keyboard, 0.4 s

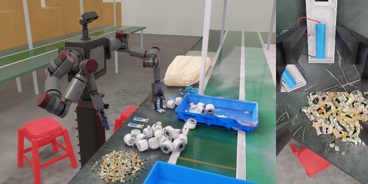R -171 697 1338, 29 95 -14, 30 -23 -93, 82. L 157 841 1952, 6 99 -8, -83 1 -55, 38. Camera 863, 0 34 94, 100 0 0

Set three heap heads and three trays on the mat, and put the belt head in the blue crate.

L> a7 r12 x14
